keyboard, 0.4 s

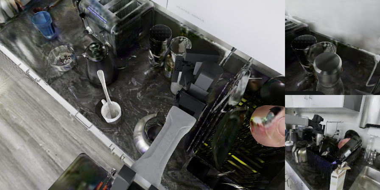R 168 594 386, 7 36 93, 100 1 -8, 74. Camera 782, 1 90 44, 100 -1 0

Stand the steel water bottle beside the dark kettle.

> d1 f4 w12
